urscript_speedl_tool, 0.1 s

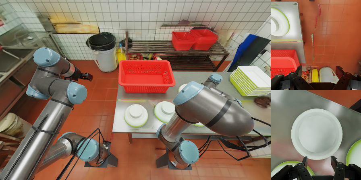R 542 812 509, 0 100 0, -92 0 -38, 64. L -344 501 494, 0 88 47, -100 -1 2, 88. Camera 932, 0 78 63, 100 1 0

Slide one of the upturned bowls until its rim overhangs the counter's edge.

speedl(in_tool([0.007, -0.009, 0.052, 0.00, 0.00, 0.06]), a=5) # right
rq_move(67) # right
speedl(in_tool([0.000, 0.000, 0.000, 0.00, 0.00, 0.00]), a=5) # left
rq_move(0) # left
